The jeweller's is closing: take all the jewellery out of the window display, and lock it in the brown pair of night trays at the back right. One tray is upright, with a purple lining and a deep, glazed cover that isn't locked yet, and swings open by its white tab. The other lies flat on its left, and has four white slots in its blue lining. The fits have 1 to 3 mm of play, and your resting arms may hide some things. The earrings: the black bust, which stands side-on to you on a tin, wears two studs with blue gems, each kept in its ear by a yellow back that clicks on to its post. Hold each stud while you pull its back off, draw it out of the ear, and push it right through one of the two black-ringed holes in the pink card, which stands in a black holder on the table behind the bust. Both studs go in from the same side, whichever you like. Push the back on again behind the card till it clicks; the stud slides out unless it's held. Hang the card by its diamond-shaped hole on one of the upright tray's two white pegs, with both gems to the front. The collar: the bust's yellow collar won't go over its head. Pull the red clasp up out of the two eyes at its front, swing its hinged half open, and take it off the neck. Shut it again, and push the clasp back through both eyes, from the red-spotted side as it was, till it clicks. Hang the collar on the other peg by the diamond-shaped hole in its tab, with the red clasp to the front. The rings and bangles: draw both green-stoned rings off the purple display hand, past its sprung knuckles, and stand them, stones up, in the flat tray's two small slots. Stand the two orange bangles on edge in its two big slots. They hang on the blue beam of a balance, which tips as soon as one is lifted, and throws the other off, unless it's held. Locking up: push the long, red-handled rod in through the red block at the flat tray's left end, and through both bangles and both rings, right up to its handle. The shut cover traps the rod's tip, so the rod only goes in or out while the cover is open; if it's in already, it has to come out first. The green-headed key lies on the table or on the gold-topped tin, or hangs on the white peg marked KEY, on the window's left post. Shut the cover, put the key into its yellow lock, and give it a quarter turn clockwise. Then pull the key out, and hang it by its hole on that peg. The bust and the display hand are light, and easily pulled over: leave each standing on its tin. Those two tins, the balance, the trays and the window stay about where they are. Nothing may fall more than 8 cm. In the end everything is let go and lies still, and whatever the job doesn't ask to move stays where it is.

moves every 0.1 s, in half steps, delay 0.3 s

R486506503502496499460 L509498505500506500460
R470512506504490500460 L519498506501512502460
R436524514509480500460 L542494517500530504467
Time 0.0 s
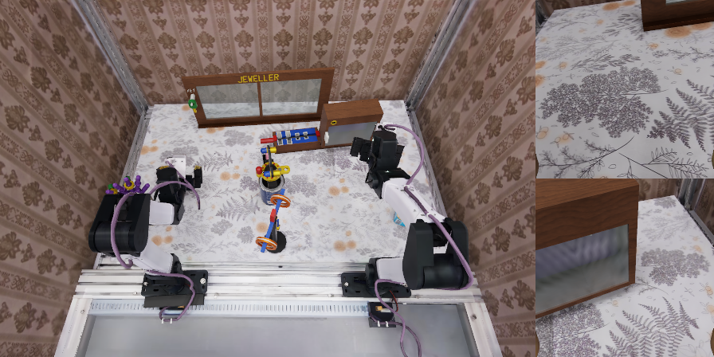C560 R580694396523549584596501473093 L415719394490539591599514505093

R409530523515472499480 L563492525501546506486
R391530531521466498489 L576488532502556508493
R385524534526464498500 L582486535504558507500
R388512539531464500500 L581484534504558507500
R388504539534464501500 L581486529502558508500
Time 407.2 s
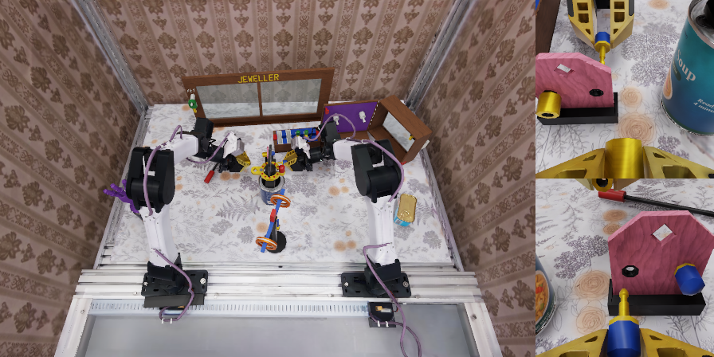C560 R506725399406535498498500600015 L476718395587549498499497400018

R486514507 L520516522505498502490
R487514509 L516512523505498502490
R486516507 L518510522505498502490
R486516507 L518508522507498501490
R487516506 L519504524507498501490
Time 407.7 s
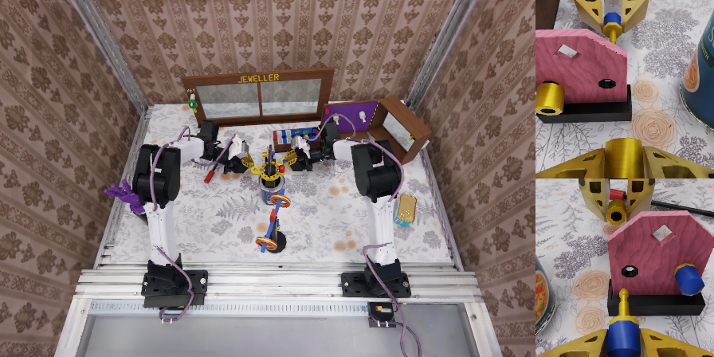C560 R506725399406534498498500600015 L479725397586550499500498400018

R487516506 L517500525507498501490
R487516506 L511498523507498501490
R487516506 L509494522507498501490
R487516506 L508492521509498500490
R489514505 L508490521509498500490
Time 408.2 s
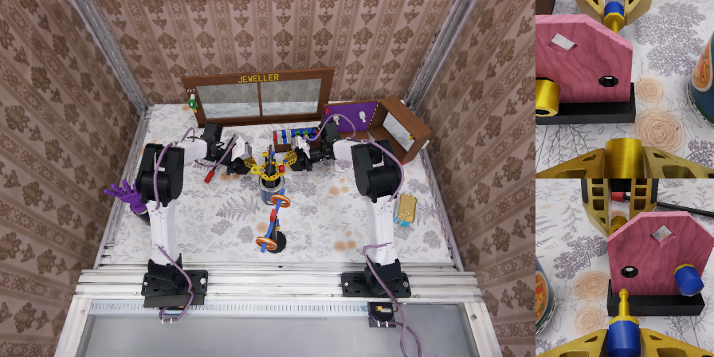C560 R506725399406534498498500600015 L481728398586551499500497400018

R491506504 L508490521509498500490
R495500504 L509492518507498501490
R500498504 L508492516506498499490
R502500504 L508492516
L507492514
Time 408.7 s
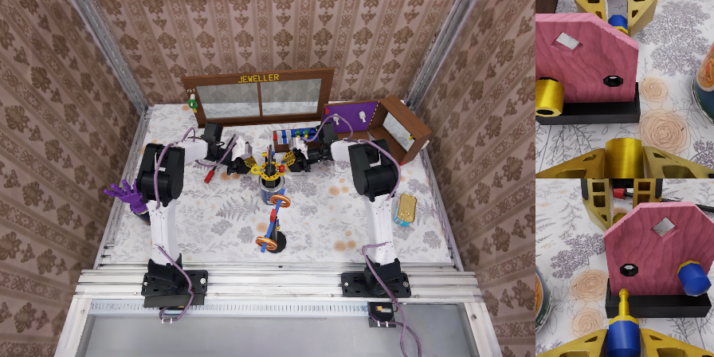C560 R504727400406534497497501600015 L481728398586551500500498400018

L507492514
L506492513
L506492513
L506492513
L506492513
L506492513
L506492513
L505494511
L504494509
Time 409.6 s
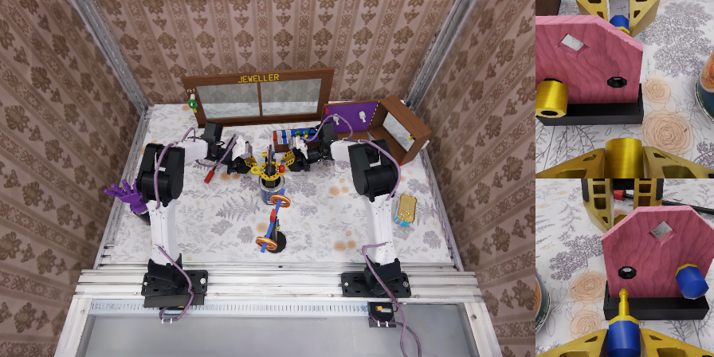C560 R504727400406534497497501600015 L481728399586551500501499400018

L504496507
L502496508
L501496506
L501496506
L501496506
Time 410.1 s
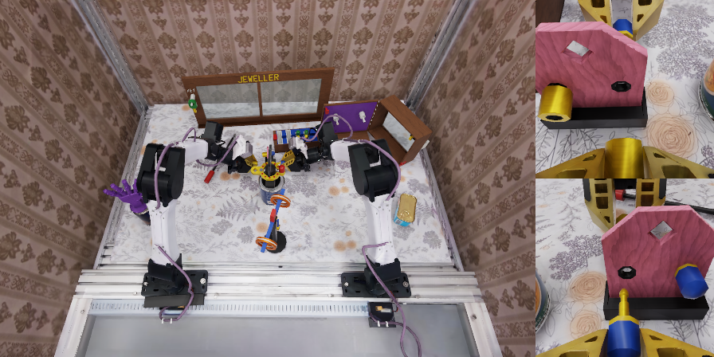C560 R504727400406534498498501600015 L482727400586550501501500400018

L501498506
L503498505
L503498505
L502498504
L500498504
L500498504
L500498504
L500498504
L500498504
L502498504
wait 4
R496500500 L506502499
R493500499 L511504499
R489502501502500499490 L520506499500502500490
R485502501 L526508498
R486502498 L520506499
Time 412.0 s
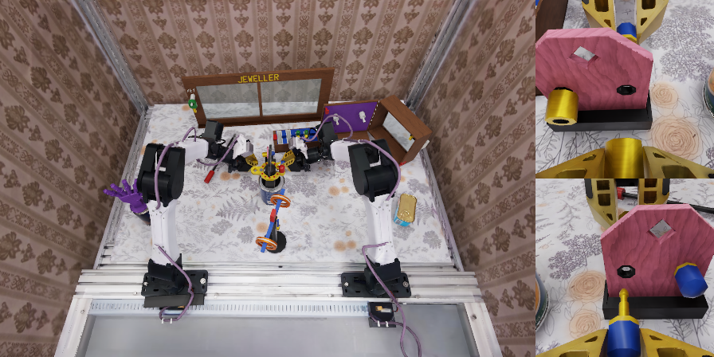C560 R504727400406535498498501600015 L482727400586551502501501400018

R486502498499500498490 L518504500
R488502499 L517504503
R490504498 L517504503501500502490
R490502498 L514506502
R490502498 L514504502
